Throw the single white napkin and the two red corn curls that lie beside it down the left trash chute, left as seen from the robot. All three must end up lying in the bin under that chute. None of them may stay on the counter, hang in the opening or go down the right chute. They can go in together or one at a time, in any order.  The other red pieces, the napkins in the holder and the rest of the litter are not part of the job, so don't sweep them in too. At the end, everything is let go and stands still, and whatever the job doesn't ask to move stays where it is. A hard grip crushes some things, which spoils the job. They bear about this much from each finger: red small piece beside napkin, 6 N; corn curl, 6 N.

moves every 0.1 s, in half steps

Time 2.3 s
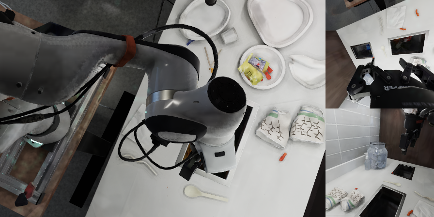C581 R520747258493596471556528578088e410652298

R490524509501516496460
R480546518504532495460
R473566526505546491460
R471576532506550489460
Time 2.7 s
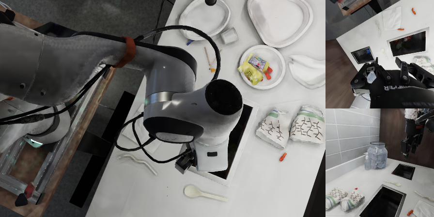C581 R517753261490596474567526569060e410652298

R471578532507554488467
R469578531507554488477
R468578528505556487487
R468576528505556487500
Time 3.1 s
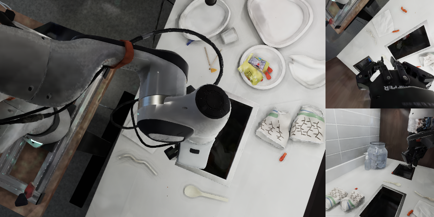C581 R512765266489597480585520549032e411652298

R468576527505556487500
R468576527505556487500
R469576525507556488500
R469578525507556488500
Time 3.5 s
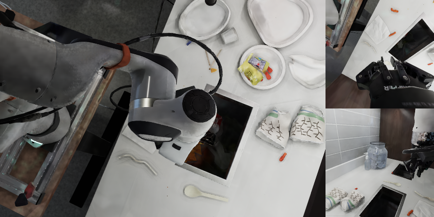C581 R507776270489598486596514525032e411652299

R472580523507558488500
R472580522505558487500
R475582520504558489500
R475582520506556489500
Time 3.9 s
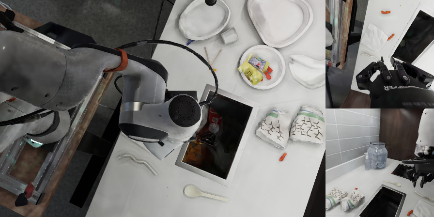C581 R502788274492599491600508497032e414652298

R478582519507556488500
R480584518507556488500
R487560512505542491500
R490558509505538493500
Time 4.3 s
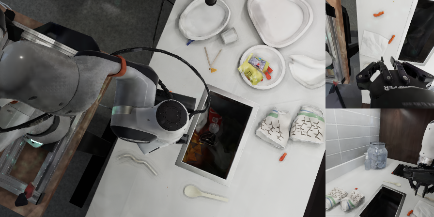C581 R499799277495600495596504473032e419652295

R495552507505536493500
R497552507505536493500
R499540504504526495500
R499536502504522495500
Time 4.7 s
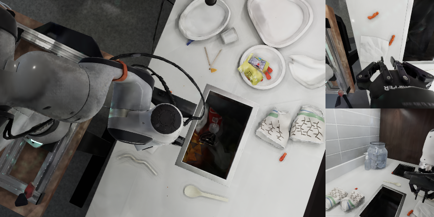C581 R497806278496600498591502459032e424653292

R503532499502520494500
R503530499502520494500
R501528498501518496500
R501526498501516496500
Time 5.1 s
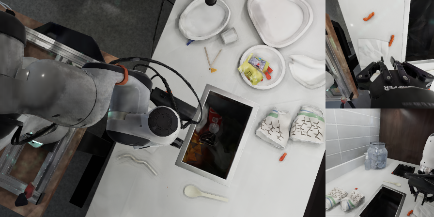C581 R497809279498600500587501451032e427654289

R501526496501514496500
R501524496501514496500
R501522496501512496500
R502516494501508498500
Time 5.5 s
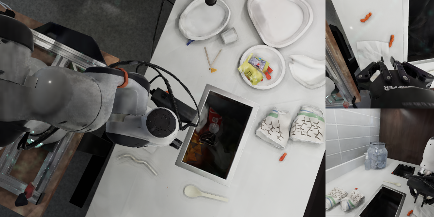C581 R497812279499600500584501446032e430655287

R502510494
R503506493
R504504491
R505504491
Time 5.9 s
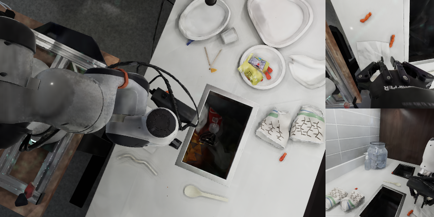C581 R497813280499600501583501445032e431655287

R505504491
R503504493
R502502494
hold
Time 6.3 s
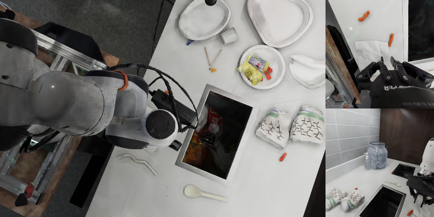C581 R497813278500600500583501444032e431655286

hold
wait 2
R502508501
R502516501
R502522501
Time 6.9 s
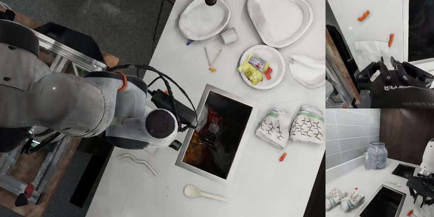C581 R497814278500600500583500445032e432656285

R501518498
R503518499
R505518498
R505520498
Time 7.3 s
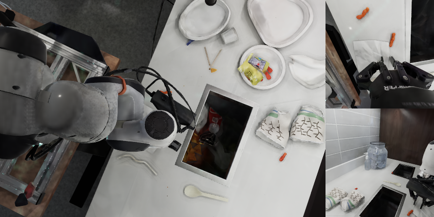C581 R497816278500600500583500444032e434657283

R504520500
R504516501
R502514505
R502512505
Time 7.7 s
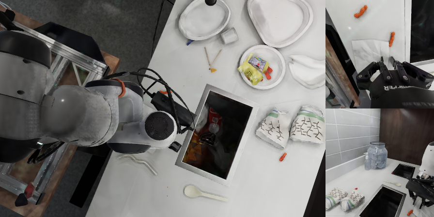C581 R497817277500600500583499444032e436657281

R502512507
R500512506
R500510506
R500510506
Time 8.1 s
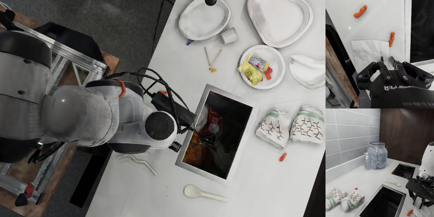C581 R497818277500600499583499444032e436658281

R500510506
R500510506
R500510506
R500510506
R500510506
R500510506
R500510506502500501468
R500510506502500501468
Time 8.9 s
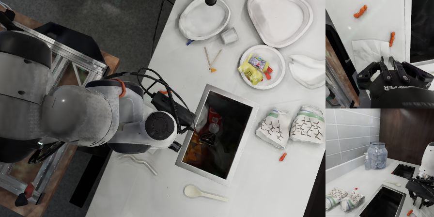C581 R497818277500600499583499444030e436658281

R500510506502500501470
R498510506502500501480
R490514509501500503491
R490512509501500503491
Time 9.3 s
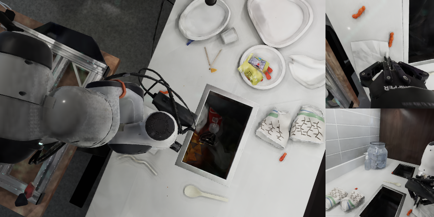C581 R499817277502600499583498444009e436658281

R490512509501500503491
R490512509
R490512509
R490512509
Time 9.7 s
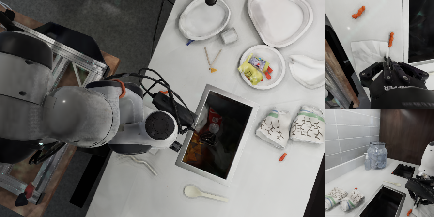C581 R499817277502600499583498444009e436658281

R490512509
R488480508
R486448508
R483402504
R477362498
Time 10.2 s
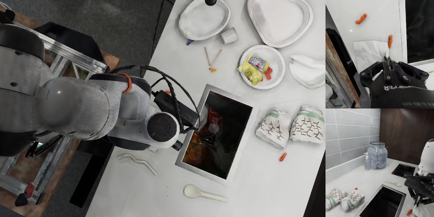C581 R499813279501600503582501443009e431656286

R480332490495496502491
R482318491494496500491
R483360500494496500491
R519384507
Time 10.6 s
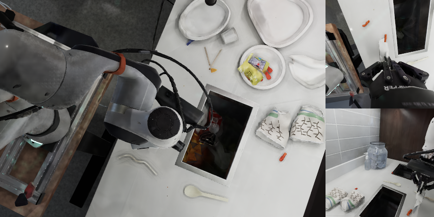C581 R500792276500600499582499443009e412652300

R553406514
R579436517
R592464518505498504491
R594488517504498506491
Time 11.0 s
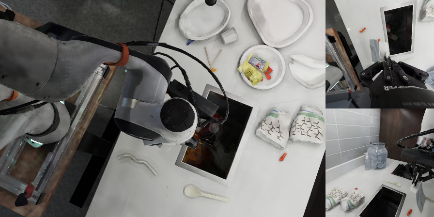C581 R510782277503600497583496444009e411652301

R569502516506500507491
R572510514506500507491
R579508513506500507491
R592506516504500506491
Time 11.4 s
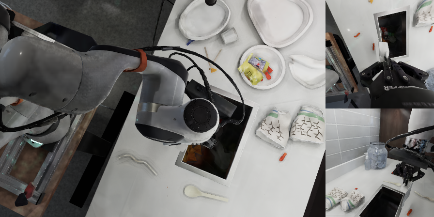C581 R521783278502600498583497444009e421653294

R573504515504500506491
R573514515504500506491
R575522511504500506491
R579526511502500505491
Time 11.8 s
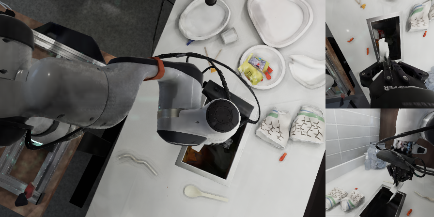C581 R533786278502600498583497444009e432656287

R566522512504500506491
R555526512505500504491
R544526513
R537524510
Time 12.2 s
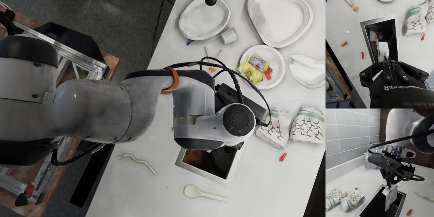C581 R540791277501600500583499444009e440660280

R531522508
R527516508
R524512509
R524508511
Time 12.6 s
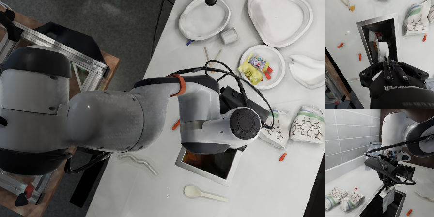C581 R543796277500600500583500444009e445663276

R522504510
R522504510
R521504508
R518500509
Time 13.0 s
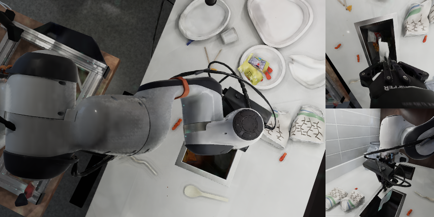C581 R545798277500600501583500444009e448665275

R514496509
R511492511
R508488512
R508486512
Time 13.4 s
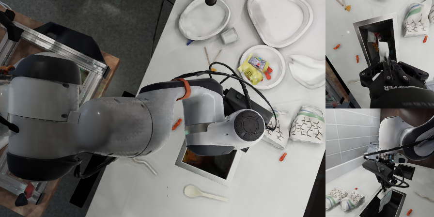C581 R546799277500600501583500444009e448665274

R508486512
R505488510
R500490504
R496494500
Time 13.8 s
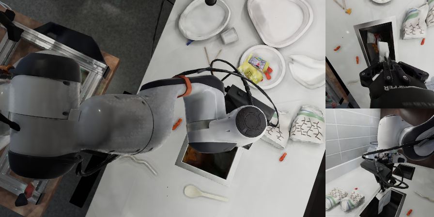C581 R547798278501600501583500444009e449665275

R494494498
R494494498
R494494500
R494494500
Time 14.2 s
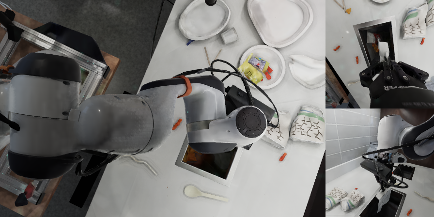C581 R547797278501600500583499444009e449665275

R493496502
R495498502
R495500502
R497500503
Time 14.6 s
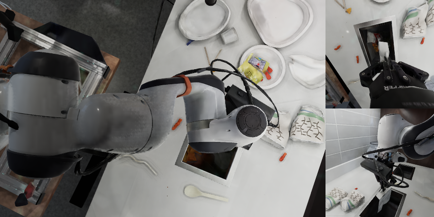C581 R547797278500600500583500444009e448665276

hold
hold
hold
hold
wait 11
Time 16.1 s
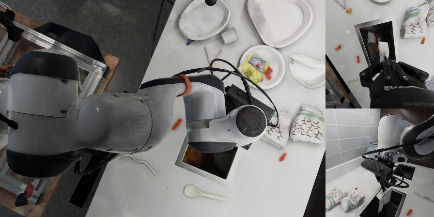C581 R547797278500600500583500444009e448665276

R500500500500500500523
R500500500500500500523
R500500500500500500523
R500500500500500500514
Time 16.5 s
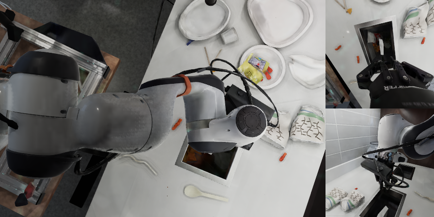C581 R547797278500600500583500444030e448665276

hold
hold
hold
hold
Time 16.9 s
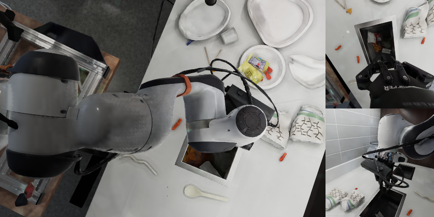C581 R547797278500600500583500444033e448665276

hold
hold
hold
hold
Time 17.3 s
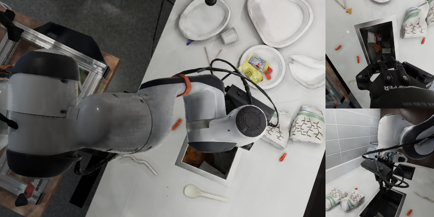C581 R547797278500600500583500444033e448665276

R483508504
R469516509
R444526517500504500500
R429530522
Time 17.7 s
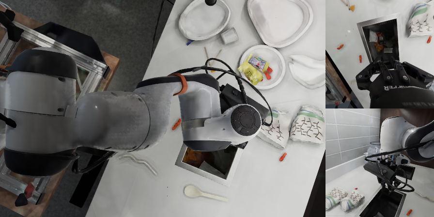C581 R541800280498600501583502444033e447664276

R442524518500506496500
R436524521498508495500
R434524522498508495500
R434524522500508496500
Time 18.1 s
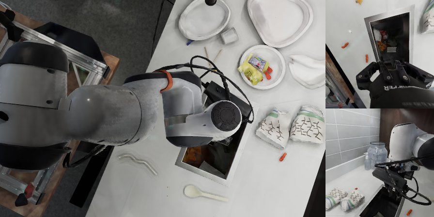C581 R531804283498600501582502443033e444662279

R428528526500510496500
R430526527500510496500
R434526526498510495500
R456516520498508495500
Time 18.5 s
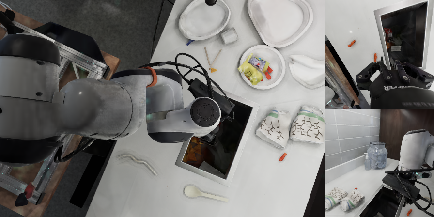C581 R521809285498600501581502441033e441660281

R464512516498506495500
R472510513498506495500
R475510514500506496500
R478510513500504496500
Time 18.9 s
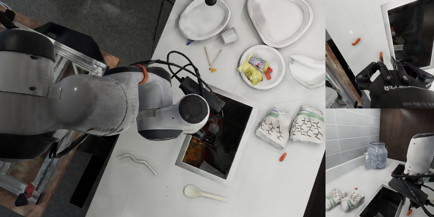C581 R514811287498600501579502439033e439659283

R484508513500504496500
R489508513500504496500
R491506512500504496500
R491506512498504495500
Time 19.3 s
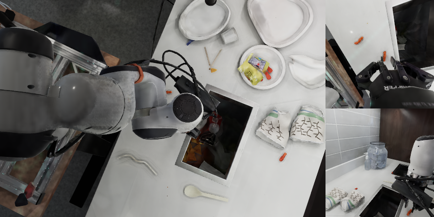C581 R511813288498600501579502439033e439659283

R492506510498504495500
R496504509498504495500
R500502504498502495500
R506500502
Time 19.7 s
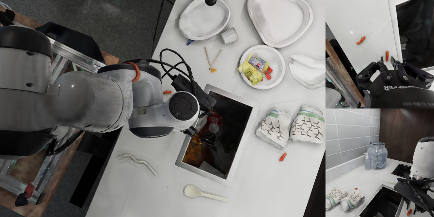C581 R509813290498600501578502438033e438658284

R508500501
R510500502
R510500502
R508500501
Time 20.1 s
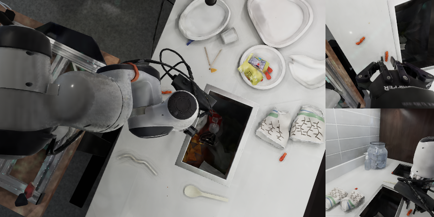C581 R509813289499600500578501438033e438658284

R506500502
hold
hold
hold
